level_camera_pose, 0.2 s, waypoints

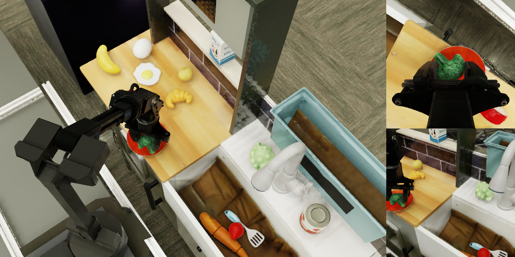R -100 807 390, -6 100 -5, -94 -4 34, 39. Camera 993, 0 89 46, 100 0 0
R475702347494600495406496534039

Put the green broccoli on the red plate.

R475704348494600495406496535032
